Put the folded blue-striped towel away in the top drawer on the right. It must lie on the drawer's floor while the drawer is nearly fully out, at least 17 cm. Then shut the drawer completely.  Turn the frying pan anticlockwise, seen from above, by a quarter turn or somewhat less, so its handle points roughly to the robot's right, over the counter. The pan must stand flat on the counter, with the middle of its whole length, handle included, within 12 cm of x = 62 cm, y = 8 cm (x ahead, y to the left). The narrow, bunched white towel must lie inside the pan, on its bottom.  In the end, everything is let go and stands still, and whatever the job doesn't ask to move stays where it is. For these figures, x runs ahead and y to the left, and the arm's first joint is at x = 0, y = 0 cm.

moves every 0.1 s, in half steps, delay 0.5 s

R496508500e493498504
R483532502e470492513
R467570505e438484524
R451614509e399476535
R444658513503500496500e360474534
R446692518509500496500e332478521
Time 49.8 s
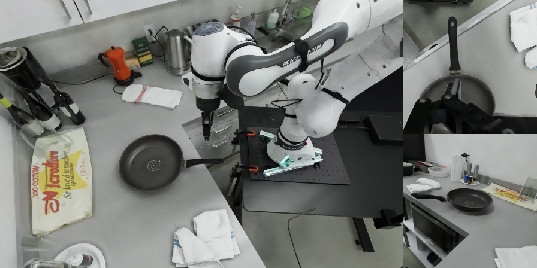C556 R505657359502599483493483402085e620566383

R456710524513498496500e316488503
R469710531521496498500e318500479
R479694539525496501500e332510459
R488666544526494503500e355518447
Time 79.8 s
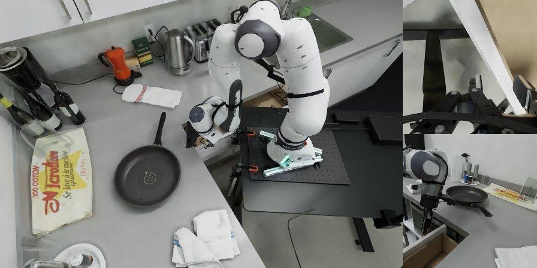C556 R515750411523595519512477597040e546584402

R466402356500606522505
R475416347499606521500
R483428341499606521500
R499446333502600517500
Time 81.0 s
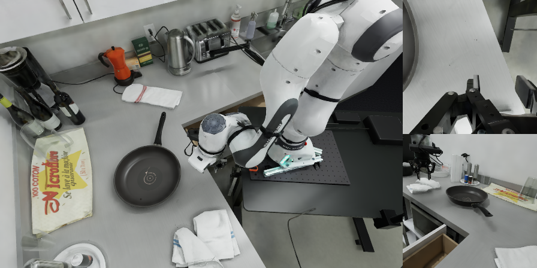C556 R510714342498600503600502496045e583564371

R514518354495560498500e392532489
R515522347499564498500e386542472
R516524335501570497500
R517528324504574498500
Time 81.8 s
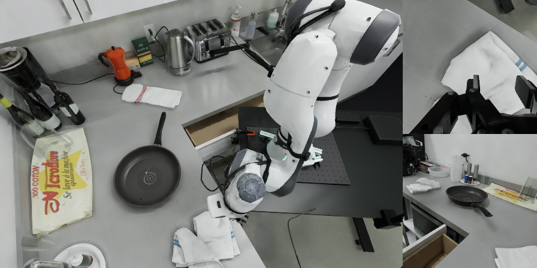C556 R524716299491599506578511439045e570569365

R461522475505518497500
R458516492508510498500
R500500500500500500500
R500500500
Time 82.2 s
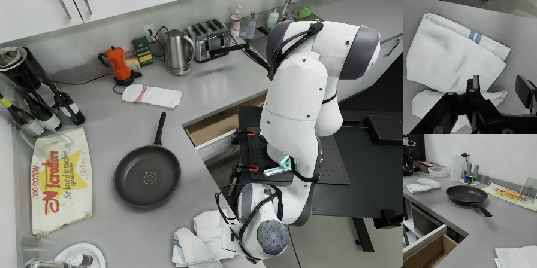C556 R532717275492599507556510418045e561574357

hold
R492500502
R480498505
R474496506
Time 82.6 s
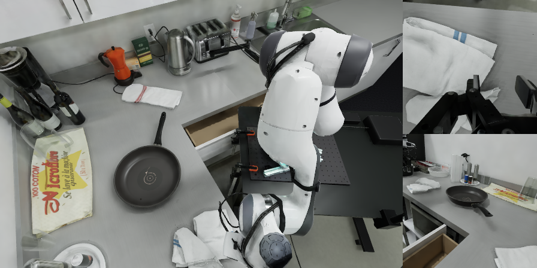C556 R533719273493599507552510415045e559577354

R474496506
R474496506
R463524507
R454550507503504501500
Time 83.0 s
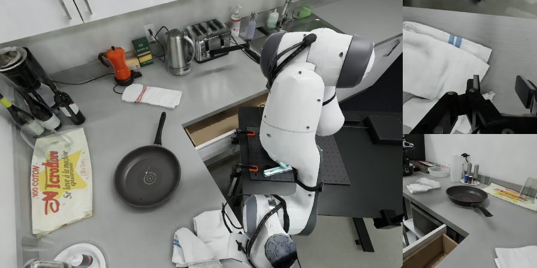C556 R536719272493600507553509416045e559576354

R448588504504504500500
R452620493504504496500
R462638486505502493500
R468644480505502493500
R480626479504502494500
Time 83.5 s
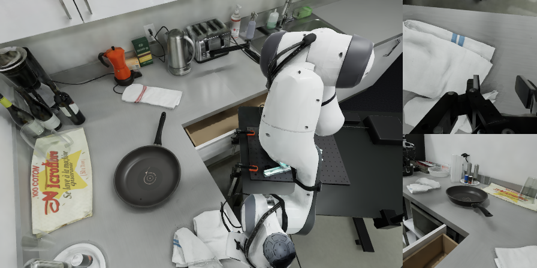C556 R533720274491599508552511416045e558578353

R488606477
R494576479e475556454
R497554481e487540464
R500534487
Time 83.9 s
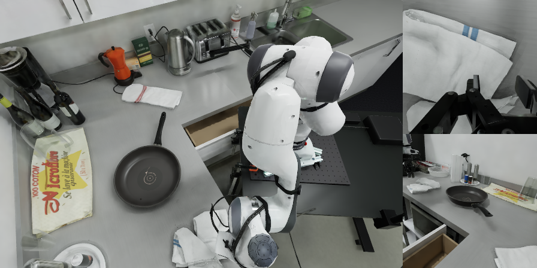C556 R526734276492599510552513415045e550585349

R506526490500498500500
R524524499500486500500
R543524505499474498500
R561524514501466497500
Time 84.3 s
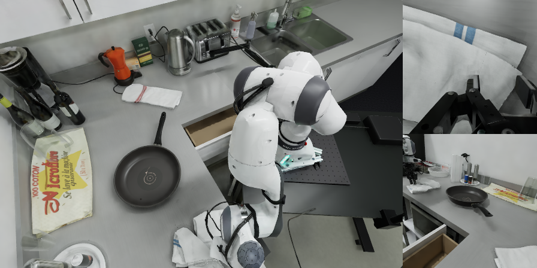C556 R525746275493599511551513415045e545593343

R574522523503460496500
R578518530503458496500
R580512534503456496500
R578508535503456496500
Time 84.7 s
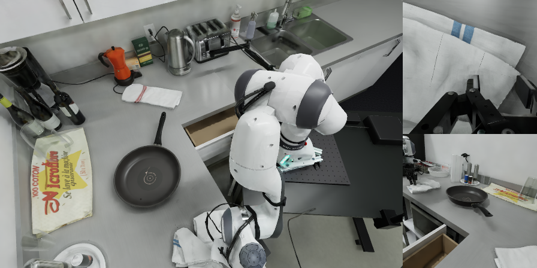C556 R526746274491599510555513418045e545594342

R576508536504456498500
R574506537504456498500
R574506537504456498500
R563506533504462498500
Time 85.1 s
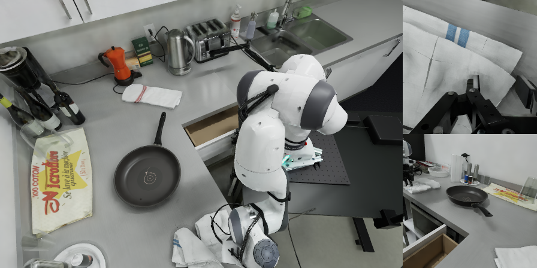C556 R536748275490599508570513429045e547593341

R553506530504468498500
R534506523504478498500
R520506517504486498500
R509506513503492496500
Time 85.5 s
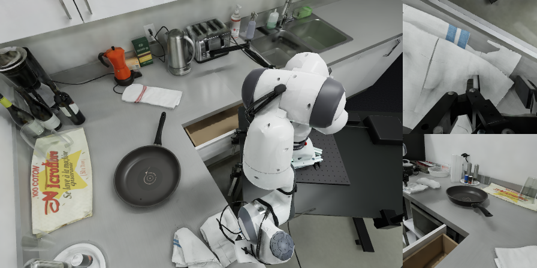C556 R546748278488599506583513445045e550591340

R505506511503494496500
R505504511e508498494
R504504512e508498494
R504504512
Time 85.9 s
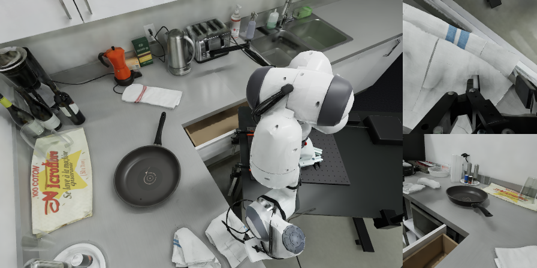C556 R552748280488599505589513455045e552589340

R504504509
R504504507
R503504505
R503504505
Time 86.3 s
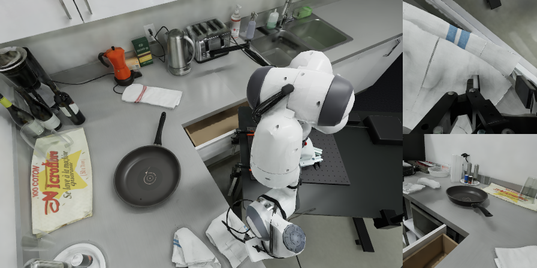C556 R552749280488599504590513458045e552589339

R502502504
R502502504
R502502504
R501504502
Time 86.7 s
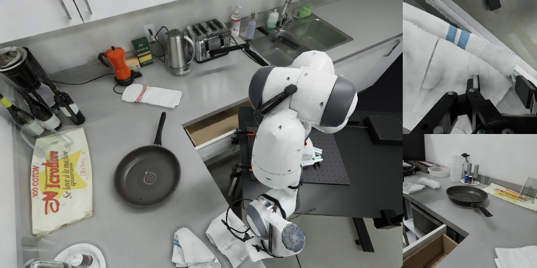C556 R552749281489599505590513458045e553589339

R501502502
hold
hold
hold
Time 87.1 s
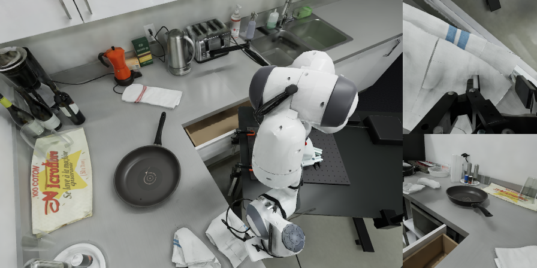C556 R552749281489599506590513458045e553589339

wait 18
R507502505
R515502508
R514502506
R512502505
R508504503
R506502499
R499488498500502504500
R492472497501502506500
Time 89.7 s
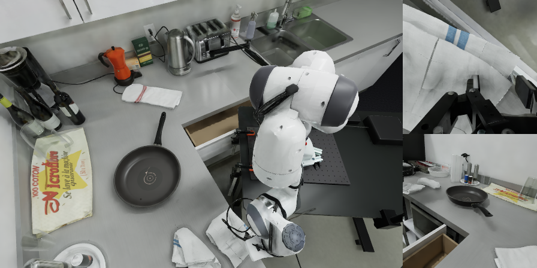C556 R553749282489599506590513459045e554589339

R491462500507502519504
R489454501513502534500
R498458501522500554512
R510466497525500568509
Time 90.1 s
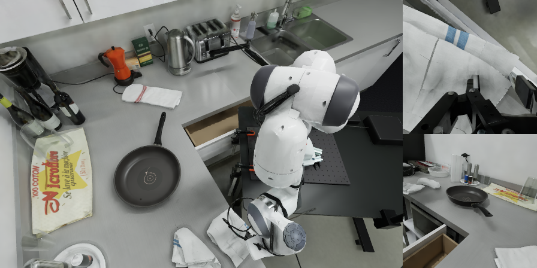C556 R554749283489599506590513459045e555588339

R516474492528500578515
R513482482526498583508
R510492475526498583514
R508506471525498581508
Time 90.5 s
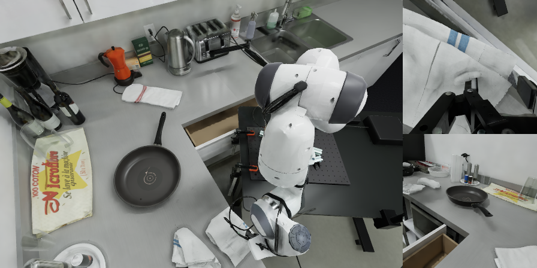C556 R553746286480597513588524460051e560586337

R501526470525500577513
R497540472526502574507
R493550472522504563509e573656392
R493552472518504554500e565652411
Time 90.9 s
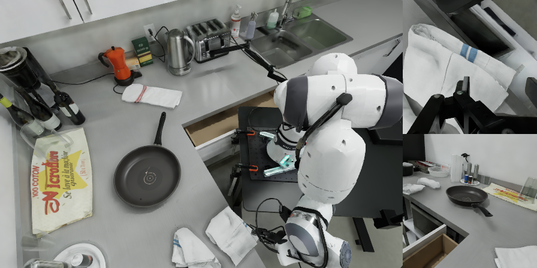C556 R558741290445578529572562470068e573588327

R492542470509504536500
R495528471502504521500
R497516472497506513500
R496506473495506507500
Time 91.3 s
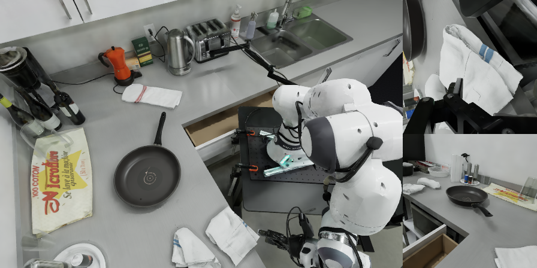C556 R558742290420548537545588483082e585601314

R498502474494504505500
R502502477494504505500
R504506485495502503500
R504508491
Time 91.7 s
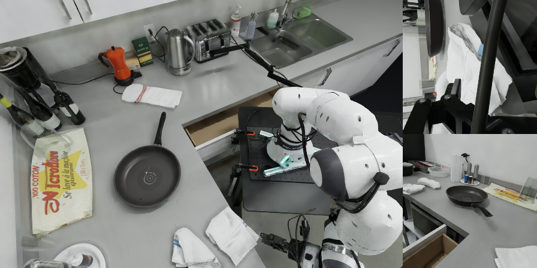C556 R558747290415535539533594489085e591613306

R505508497
R503504501
hold
hold
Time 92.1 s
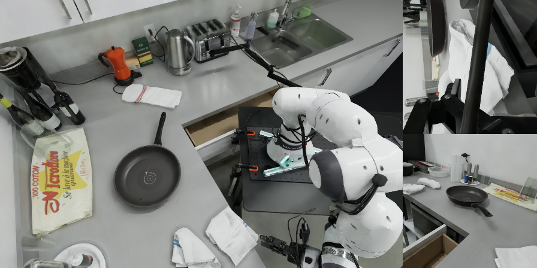C556 R557746287415534540531594487085e591615306

R496498500
R495498498
R496498497
R498498496
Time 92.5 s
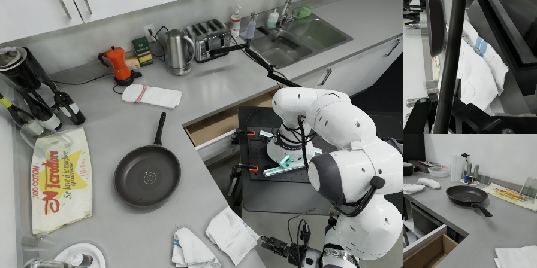C556 R558747287415533540530594486085e591616305

R498496496
R498496496
R499496498
hold
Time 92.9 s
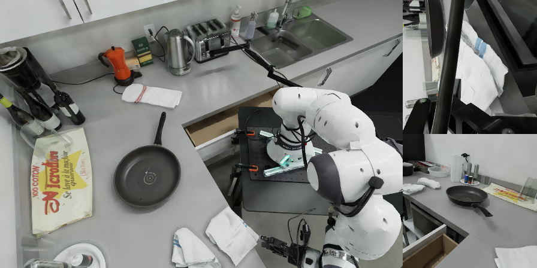C556 R558748287415534541531594486085e591617305

hold
hold
R491500513
R482504527
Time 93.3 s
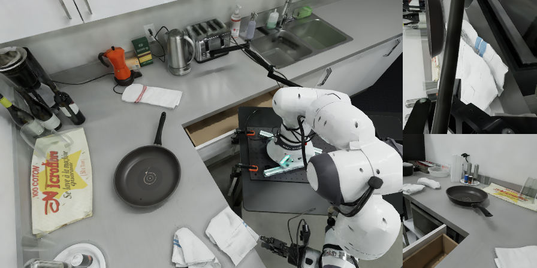C556 R557748287415534540531594486085e590617305

R469506536
R460508540
R459510534
R463508525
R477506516
R488502508
R496502504495498498460
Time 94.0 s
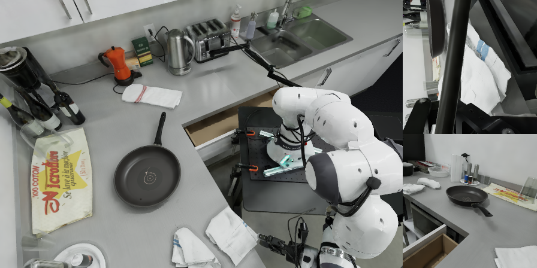C556 R555748290414532540530595487085e589616305

R499500503495498498460
R499502503495498498460
R499502503496498497460
R498500501497498499460
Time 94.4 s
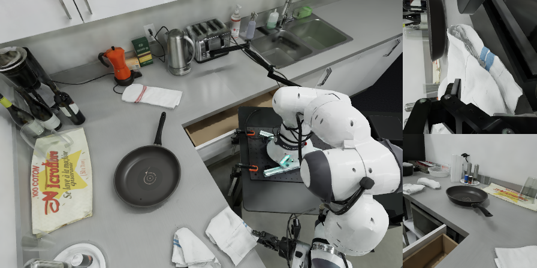C556 R550749293414532540530595487083e587616306

R498498501498498501460
R497498499498500501460
R499498498500500500465
R501500497500500500474
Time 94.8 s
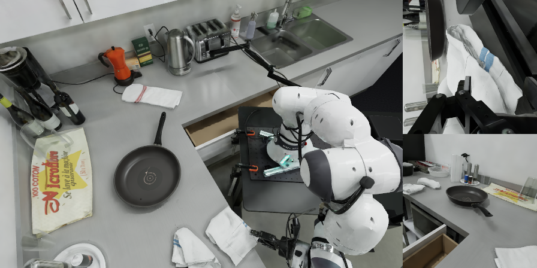C556 R550749293415534540531594486054e587615306

R502500499500500500483
R504506500502500499488
R504508500502500499488
R503508501502500499488
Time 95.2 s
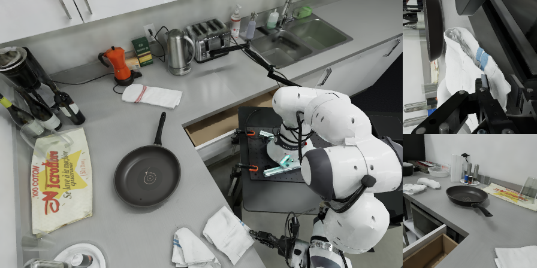C556 R550749293414534539531594485017e587614306

R503508501
R503508501
R501508502
R501508502
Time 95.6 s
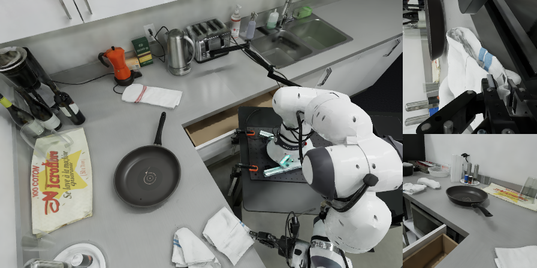C556 R550748293414534538531594486012e587613307

R501506502
R501506502
R501506502
R501506502
R501506502
R501506502
R501506502
R501506502
R498492501
R495476503
R487448504
R479418506
R470388511496504493490
R463366516491506487489
R460350527481512471489
R460342540476514461489
R456336551472516453490
R455332558470516453490
R457332562468516453490
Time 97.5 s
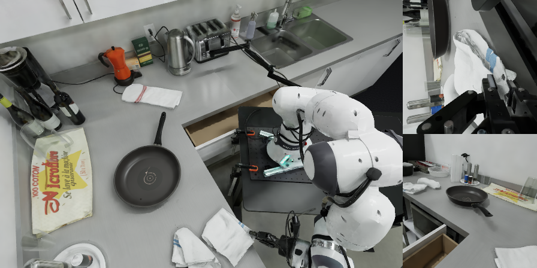C556 R547741292415535538532594486011e585605312

R461336564469514455490
R465340564469514455490
R467346563469514455490
R468354561470514457490
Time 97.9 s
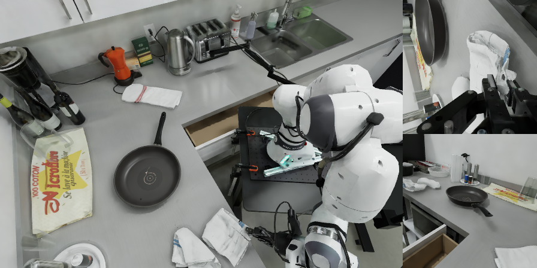C556 R541725294428558539551581472011e581585330

R467362559470512462490
R477390552476510470490
R487418545482506478490
R499452534489504487490
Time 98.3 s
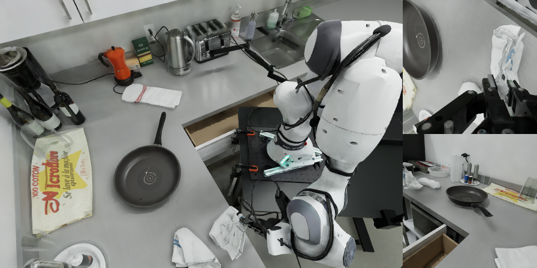C556 R535705298450580533566560456011e585568357

R506476526495502494490
R509490522
R508494521
R507492519
